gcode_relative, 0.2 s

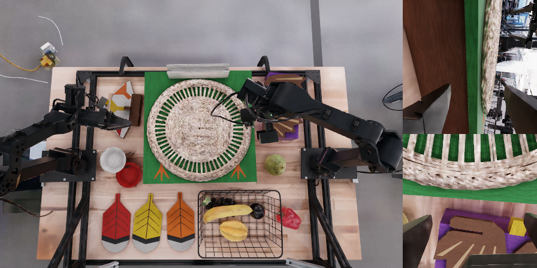R 153 -207 147, 1 0 -100, 99 11 1, 79. L 145 254 108, -10 -96 -25, -3 -25 97, 45. Camera -2 -3 920, 13 -1 -99, 0 -100 1

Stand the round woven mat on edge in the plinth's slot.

T1 G91 G1 X-0.2 Y1.9 Z-12.0 A0.0 B0.0 C0.4 S50.1
T2 G91 G1 X-1.2 Y-6.9 Z-1.8 A-0.1 B-0.1 C-0.1 S46.0
